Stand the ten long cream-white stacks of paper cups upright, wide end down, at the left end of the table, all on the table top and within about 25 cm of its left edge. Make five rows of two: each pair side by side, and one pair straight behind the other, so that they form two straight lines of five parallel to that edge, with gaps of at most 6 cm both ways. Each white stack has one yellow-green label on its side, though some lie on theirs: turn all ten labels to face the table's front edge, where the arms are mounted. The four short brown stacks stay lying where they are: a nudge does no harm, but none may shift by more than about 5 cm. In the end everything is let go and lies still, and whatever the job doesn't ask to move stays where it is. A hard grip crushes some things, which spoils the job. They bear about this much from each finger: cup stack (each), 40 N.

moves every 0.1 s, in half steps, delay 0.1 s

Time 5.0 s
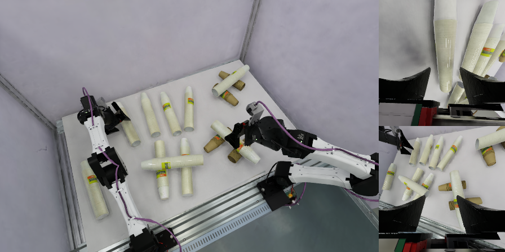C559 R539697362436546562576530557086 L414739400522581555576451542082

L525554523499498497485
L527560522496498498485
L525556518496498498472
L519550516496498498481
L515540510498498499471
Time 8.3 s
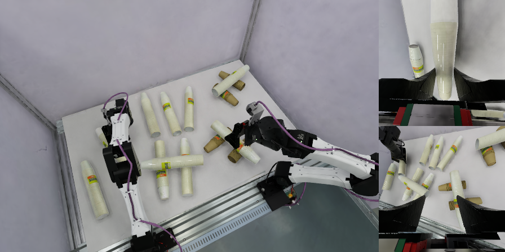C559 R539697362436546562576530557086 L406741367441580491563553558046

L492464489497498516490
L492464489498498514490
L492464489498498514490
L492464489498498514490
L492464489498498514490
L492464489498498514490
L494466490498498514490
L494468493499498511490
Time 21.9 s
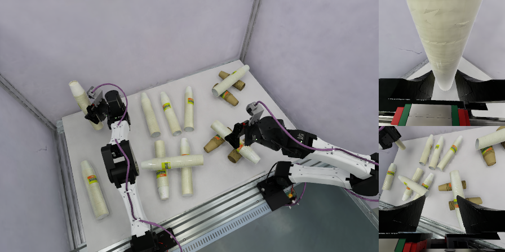C559 R539697362436546562576530557086 L375716401402509520521512597048

L495476511531484515490
L499474506524490509490
L501476507521492508490
L503482508515494505490
L503486508514496504490
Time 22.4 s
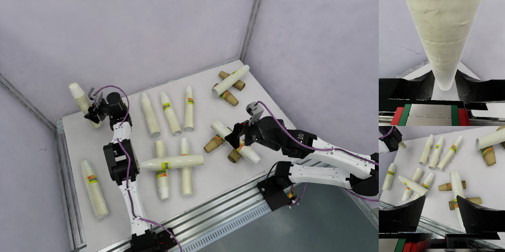C559 R539697362436546562576530557086 L374714402401503516516505599048

L503488508512496503490
L505490509512496503490
L505490509512496503490
L505490509512496503490
L505490509512498503490
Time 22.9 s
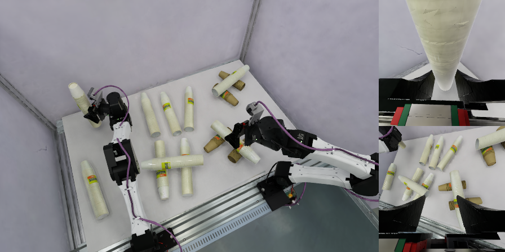C559 R539697362436546562576530557086 L374714401401502515515505599048

L504492511512498503490
L504492511512498503490
L504492511512498503490
L505492509512498503490
L505492509510498502490
L505492509510498502490
L505494509510498502490
L505494509510498502490
L505494509510498502490
L505494509510498502490
L505494509510498502490
L505494509510498502490
L503494508508498502490
L501496503
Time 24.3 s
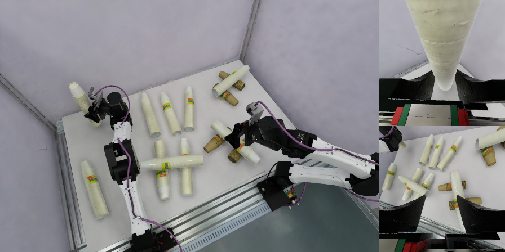C559 R539697362436546562576530557086 L375713403401501515515502599049

L497496501
L498496499
hold
L497502501
L495508502
L492520507
L489532508504500502490
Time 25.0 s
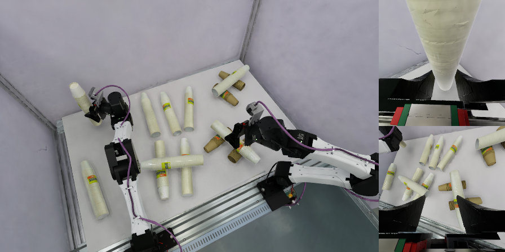C559 R539697362436546562576530557086 L375714403401500514514501599049

L489544510
L488550507
L486546507
L485538504
L487526500
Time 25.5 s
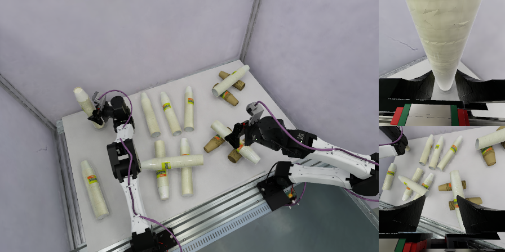C559 R539697362436546562576530557086 L375724405401501514514501599049

L487518498
L490512498503498499514
L490512498501498498505
L490512498
L491514496
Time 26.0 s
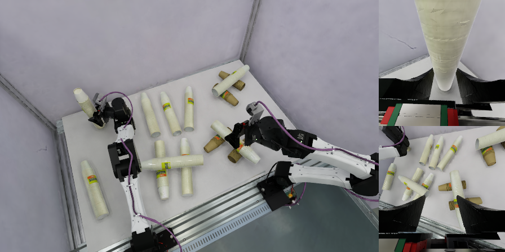C559 R539697362436546562576530557086 L374724405401499514514498599054

L491518496
L491520496
L491520496
L491520496496500498528
L492522494496500498528
